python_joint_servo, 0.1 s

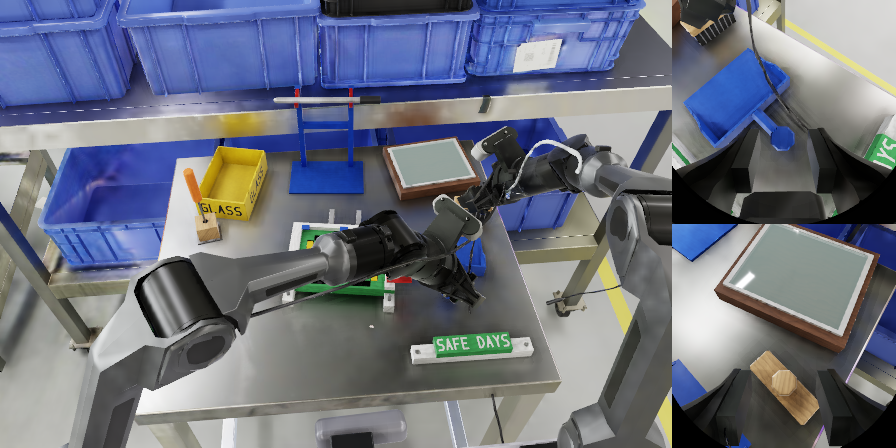R joints -8 106 -69 49 34 -78, 465 -269 54, 55 34 -76, 54 -84 1, 49. L joints -61 120 -96 8 32 -10, 285 -186 64, 35 -51 -78, -83 -56 -1, 40. Camera -196 19 736, 67 -4 -75, -7 -100 -2
right.servo_j([-0.144, 1.855, -1.207, 0.857, 0.595, -1.354])
right.gripper.move(0.049)
left.servo_j([-1.067, 2.103, -1.676, 0.144, 0.565, -0.183])
left.gripper.move(0.040)

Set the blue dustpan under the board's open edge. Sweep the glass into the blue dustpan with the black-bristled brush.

right.gripper.move(0.050)
left.servo_j([-1.063, 2.137, -1.688, 0.137, 0.573, -0.175])
